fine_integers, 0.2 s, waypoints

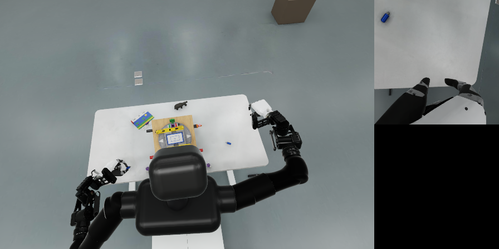R 489 -447 175, 29 23 -93, 93 15 33, 25, tips -3 143 198, -3 171 212, -20 118 166, -41 123 160, -62 131 156. L 240 290 80, 12 -78 -61, 99 14 2, 9, tips 13 124 199, 15 156 214, 27 115 170, 49 119 164, 70 124 158. Camera -108 -35 1151, 49 -3 -87, -8 -100 -1
48949,-44717,17543,19165,23251,5631,2499,-328,14296,19773,-283,17106,21156,-1950,11802,16619,-4116,12343,16024,-6244,13100,15607,23991,29007,8039,15457,17502,-7342,933,1350,12441,19935,1463,15596,21422,2685,11537,16976,4876,11942,16382,7017,12449,15776

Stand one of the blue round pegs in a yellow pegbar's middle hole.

48955,-44714,17555,19167,23262,5615,3005,-329,14384,19711,-289,17062,21156,-1948,11800,16610,-4116,12343,16023,-6244,13100,15606,24739,28115,8668,13677,17249,-8317,0,1349,12432,19938,1463,15603,21424,2685,11537,16976,4873,11940,16371,7017,12449,15776
